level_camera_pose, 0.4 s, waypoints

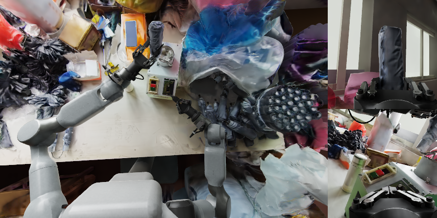R 36 861 129, -72 21 66, 54 -42 73, 0. L -27 643 319, 69 -19 70, 71 -4 -71, 48. Camera 1082, 0 100 6, 100 0 0
R509715282428521566554458573000 L493661330569481570571496429048

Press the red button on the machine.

R520716277421524556543458579000 L484660319568491573572492431005
